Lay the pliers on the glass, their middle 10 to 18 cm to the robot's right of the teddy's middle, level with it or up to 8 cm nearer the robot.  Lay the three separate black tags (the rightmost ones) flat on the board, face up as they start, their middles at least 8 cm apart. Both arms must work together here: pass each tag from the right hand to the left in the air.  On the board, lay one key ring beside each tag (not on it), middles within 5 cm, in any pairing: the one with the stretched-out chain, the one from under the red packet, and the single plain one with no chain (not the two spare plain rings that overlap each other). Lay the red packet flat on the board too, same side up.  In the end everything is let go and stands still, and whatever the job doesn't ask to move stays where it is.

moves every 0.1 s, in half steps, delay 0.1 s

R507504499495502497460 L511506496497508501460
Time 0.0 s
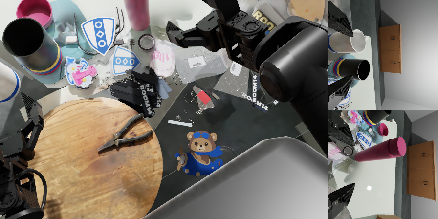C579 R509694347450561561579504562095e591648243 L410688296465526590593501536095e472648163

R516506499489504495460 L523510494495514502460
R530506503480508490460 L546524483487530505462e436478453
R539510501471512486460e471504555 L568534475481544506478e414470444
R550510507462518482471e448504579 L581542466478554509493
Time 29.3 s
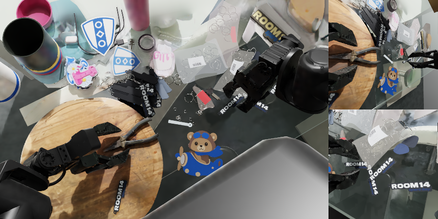C579 R548741300481597483567500426029e615634261 L475735273563572529542500409052e429639183

R500500496 L500500500500500500460
R500500496499500502471 L500500500500500500460
R499500497499500502471 L499502497500500500468
R503500499500500500480 L499502497500500500468
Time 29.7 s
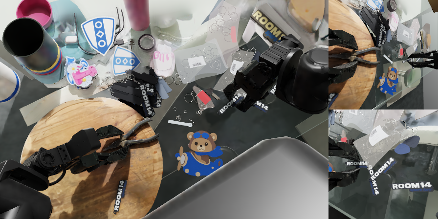C579 R547741299481597483567500426020e615634260 L475735273563572529542500409033e429639183

R504498502500500500482 L498502499500500500468
R504498502500500500482 L500500500
R503498504500500500482 L500500500
L500502500
hold
L500500500
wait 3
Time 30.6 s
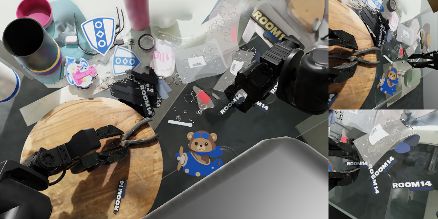C579 R548741299481597482567500426019e615634260 L475735273563572529542500409033e429639183

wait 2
R496498498 L499494497
R495498496 L499490497
R489498490 L500476500
R485498486 L502464505
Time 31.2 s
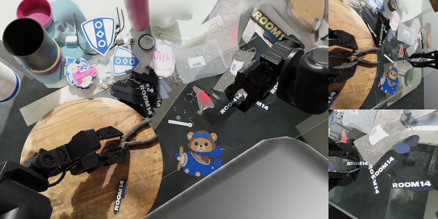C579 R548740299481597483567500426019e615634260 L475734272562573528542499409033e428638182

R482490482 L504466506
R484484483 L503474504
R488476488 L503484504
R492468494 L503490504
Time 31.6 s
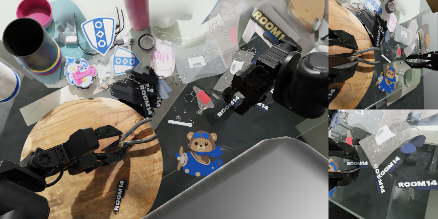C579 R545737296481597482567500426020e616633259 L475730272562573529542500409033e426637180

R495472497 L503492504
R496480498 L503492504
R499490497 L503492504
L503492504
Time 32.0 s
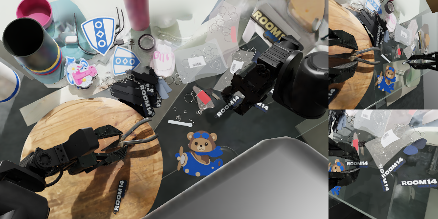C579 R544733296481597482567500426013e617633258 L475730272563572529542500409033e426637180

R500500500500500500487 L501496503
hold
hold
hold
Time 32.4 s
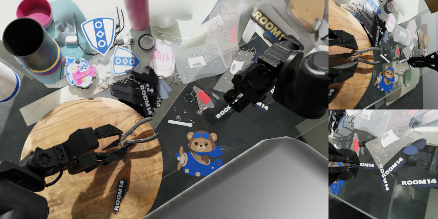C579 R544733296481597482567500426000e617632258 L475729272563572529542500409033e426637180

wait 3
R502502501500502500529 L510500498
R504504502500506500529 L519500498
R506510501500510500523 L541502493500496500490
R507514499500512500509 L560504491500494500490
R508512497500512500500 L588504483501494498490
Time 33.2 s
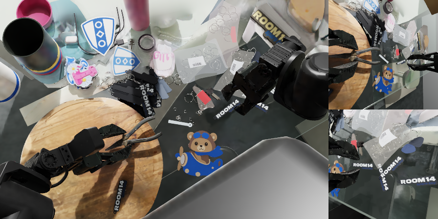C579 R545734297480597484563500423027e617633257 L481730272562572531545500411033e429638179

R505508498500508500500 L599504484501492498490
R504506497 L610504480499492497490
L612504481499492497490
L612502481499492497490
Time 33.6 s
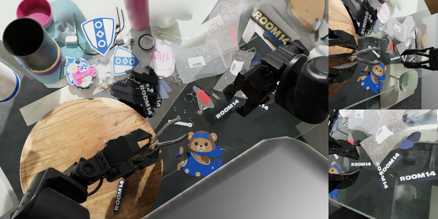C579 R546735296479597485561501421028e617633256 L500731270559572536551500414033e436642175

L611502478499492497490
L610502480501492498490
L612502481501492498490
L613502479499492497490
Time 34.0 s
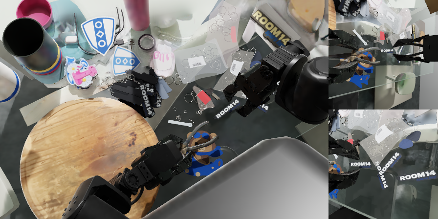C579 R546736296479597485560500420028e617633256 L520732267556572540557501418033e448647173

L612502481499492497490
L610502480498492499490
L608504479498492499490
L598508481501494498490
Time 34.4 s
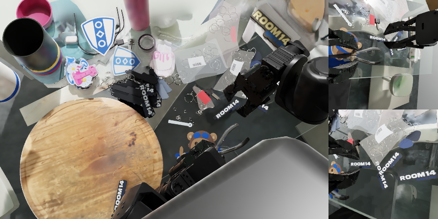C579 R546736296479597485560500420028e617633256 L541732265554572544563500422033e461650173

L585514481500494500490
L563522484
L550524489499496497490
L525526494
